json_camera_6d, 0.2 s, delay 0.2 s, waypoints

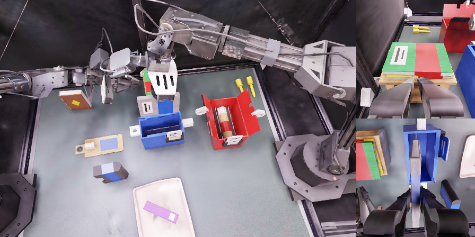R -51 -57 602, -20 54 82, 16 84 -52, 11. L -136 -116 739, 90 1 44, 20 88 -43, 3. Camera 732, 0 -44 -90
{"right": {"position": [-0.051, -0.057, 0.602], "rotation": [0.967, -0.025, 0.252, 0.157, 0.840, -0.519], "gripper": 0.011}, "left": {"position": [-0.136, -0.116, 0.739], "rotation": [0.392, -0.473, -0.789, 0.202, 0.881, -0.428], "gripper": 0.003}}

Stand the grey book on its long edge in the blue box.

{"right": {"position": [-0.053, -0.049, 0.613], "rotation": [0.968, -0.051, 0.247, 0.172, 0.850, -0.499], "gripper": 0.000}, "left": {"position": [-0.137, -0.117, 0.739], "rotation": [0.393, -0.476, -0.787, 0.210, 0.879, -0.428], "gripper": 0.003}}
